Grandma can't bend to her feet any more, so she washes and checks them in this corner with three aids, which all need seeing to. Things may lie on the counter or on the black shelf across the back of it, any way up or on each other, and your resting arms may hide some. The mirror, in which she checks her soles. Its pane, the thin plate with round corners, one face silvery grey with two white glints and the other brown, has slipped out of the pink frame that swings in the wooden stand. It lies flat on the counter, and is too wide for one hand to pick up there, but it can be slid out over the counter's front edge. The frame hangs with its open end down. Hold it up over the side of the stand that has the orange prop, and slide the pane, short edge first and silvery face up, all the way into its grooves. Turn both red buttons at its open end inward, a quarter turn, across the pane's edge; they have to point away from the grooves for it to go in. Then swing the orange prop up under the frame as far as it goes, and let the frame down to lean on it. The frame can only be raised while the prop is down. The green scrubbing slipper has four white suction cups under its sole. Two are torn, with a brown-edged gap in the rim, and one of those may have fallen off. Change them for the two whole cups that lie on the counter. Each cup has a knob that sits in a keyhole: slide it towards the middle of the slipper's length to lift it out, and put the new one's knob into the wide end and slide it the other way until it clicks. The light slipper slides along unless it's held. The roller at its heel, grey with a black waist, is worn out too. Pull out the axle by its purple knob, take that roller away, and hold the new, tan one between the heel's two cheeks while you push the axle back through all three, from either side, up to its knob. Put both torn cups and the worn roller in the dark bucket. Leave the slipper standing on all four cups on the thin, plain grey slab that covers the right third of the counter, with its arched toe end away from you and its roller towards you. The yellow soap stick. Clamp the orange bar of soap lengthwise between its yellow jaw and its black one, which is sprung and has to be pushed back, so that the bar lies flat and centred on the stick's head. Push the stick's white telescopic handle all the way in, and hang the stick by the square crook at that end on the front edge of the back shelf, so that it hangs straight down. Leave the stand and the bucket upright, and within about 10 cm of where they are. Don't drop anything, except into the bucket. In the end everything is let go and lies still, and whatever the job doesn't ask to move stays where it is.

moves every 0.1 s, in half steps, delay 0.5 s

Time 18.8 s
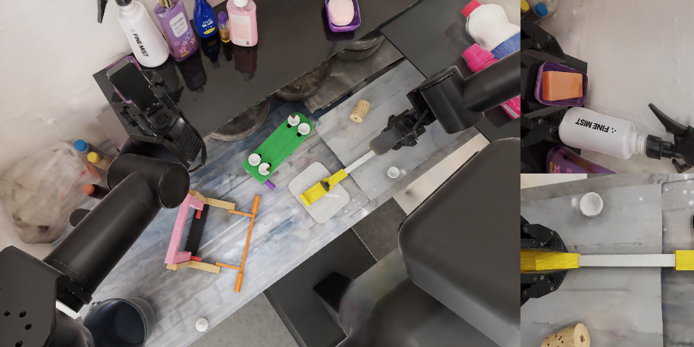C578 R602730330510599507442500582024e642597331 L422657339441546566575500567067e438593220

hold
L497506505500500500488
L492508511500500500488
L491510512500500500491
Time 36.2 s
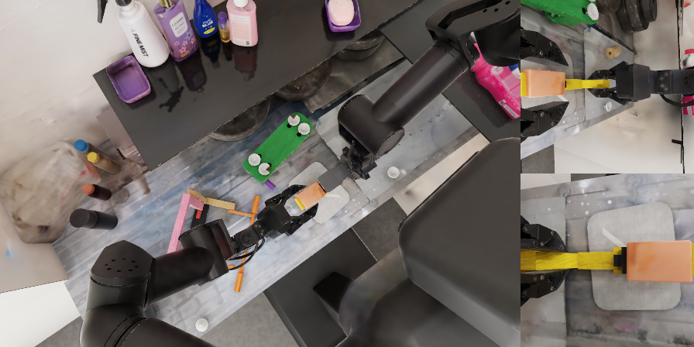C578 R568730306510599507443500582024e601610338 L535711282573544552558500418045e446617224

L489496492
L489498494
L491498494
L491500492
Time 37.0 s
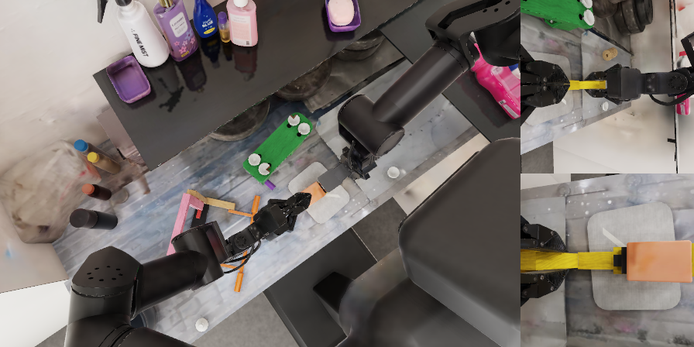C578 R568730306510599507443500582024e601610338 L532706281573544552558501418000e443613221

L491502492
L491502492
L493502494
L493502494
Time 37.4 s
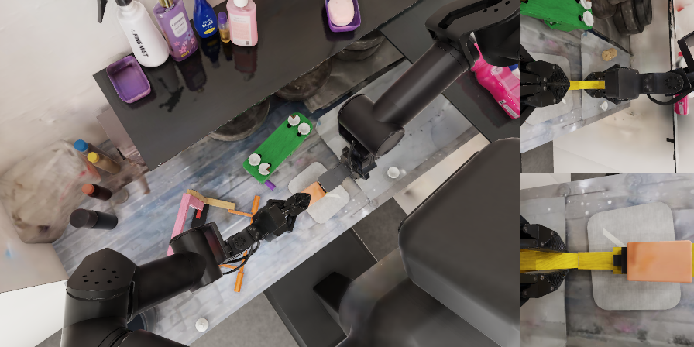C578 R568730306510599507443500582024e601610338 L532705280573544552558501418000e443612220

L493502494
L493504492
L493504492
L493502492
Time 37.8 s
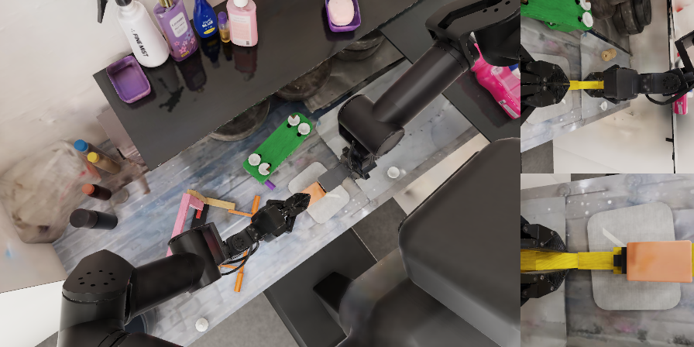C578 R568730306510599507443500582024e601610338 L531704280573544552558501418000e442611220

L493502494
L493504494
L493506494
L495506495
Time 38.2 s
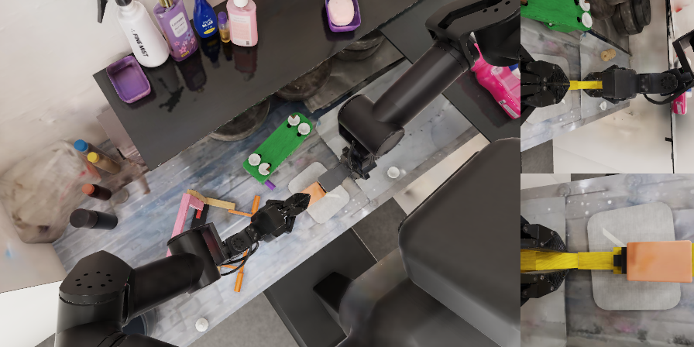C578 R568730306510599507443500582024e601610338 L531703280573544552558501418000e442610220

L495506495
L495508495
L495508495
L495508495
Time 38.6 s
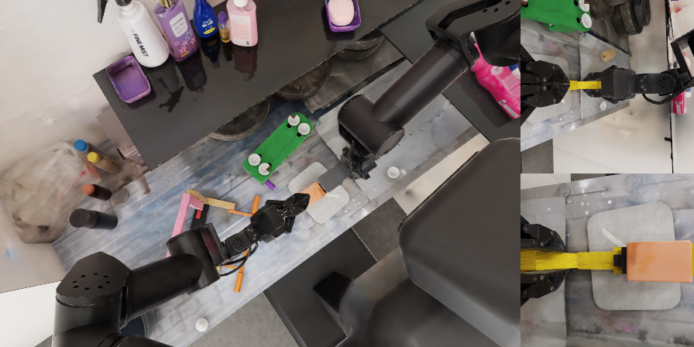C578 R568730306510599507443500582024e601610338 L531702280573544552558501418000e441609219

L495508495
L495508495
L495506495
L496504497
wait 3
L500496498e497496495
L499482494504504501500e494494480
L500460490511510498500e488488459
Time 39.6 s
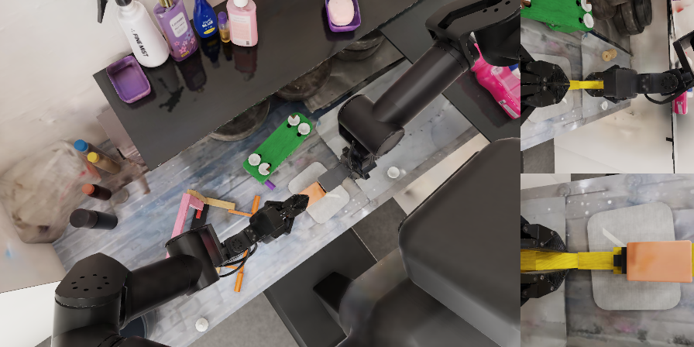C578 R568730306510599507443500582024e601610338 L530703279573545552558500418000e441609218

L494442491516512499500e484484438
L486432487522514503500e484480419
L475426483527518510500e488474401
L459430479529518518500e495470389
L441438478531518527500e503466378
L424452474531518537500e514466372
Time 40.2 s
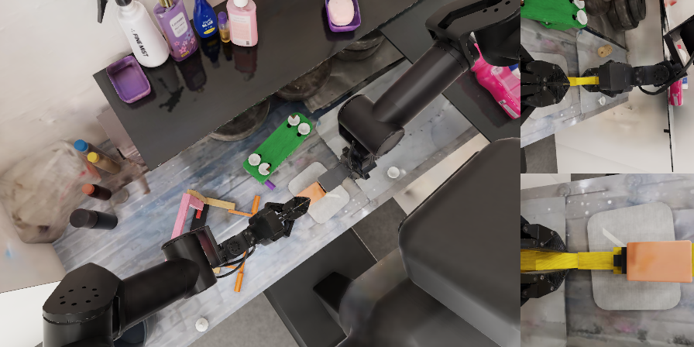C578 R568730306510599507443500582024e601610338 L530699276576543549553504415000e440607213

L404468472527514548500e527464369
L384480470521510557500e540462369
L366488466517506565500e553462374
L353492461510500568500e561464384
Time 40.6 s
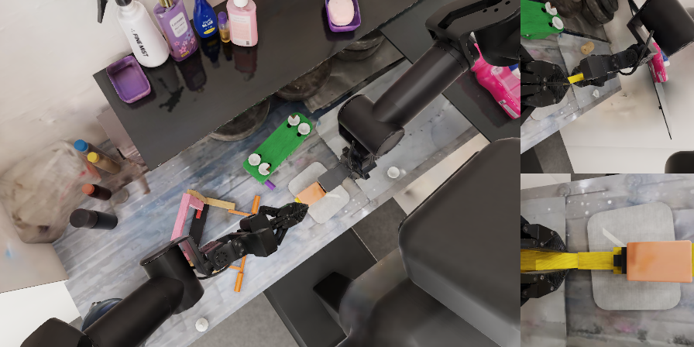C578 R568730306510599507443500582024e601610338 L526686270579542544537525410000e438602194

L347494450503496566500e567468395
L346484454499494563500e567472412
L356478456496492558500e564476428
L380474457496490548500e557480442
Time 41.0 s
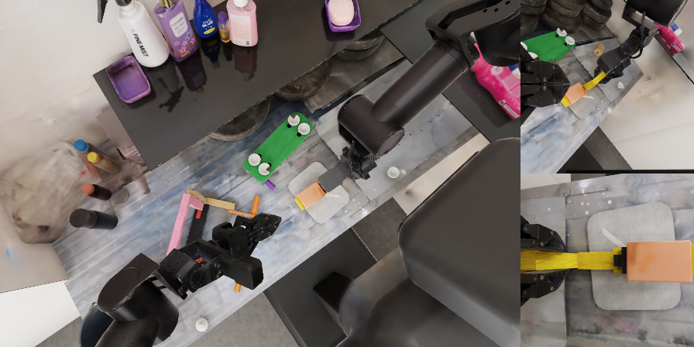C578 R568730306510599507443500582024e601610338 L506682263565562543511549413000e444596169

L409476465497490536500e545484458
L448484477498494520500e528490475
L484492490498498508500e512496490
L498496498
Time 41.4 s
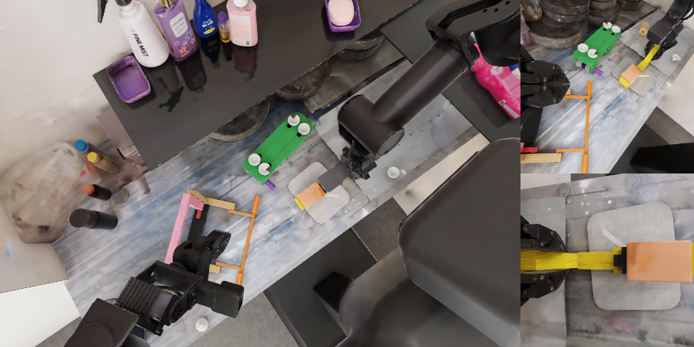C578 R568730306510599507443500582024e601610338 L475682252530585543488548413000e456590150

hold
hold
hold
R500490500
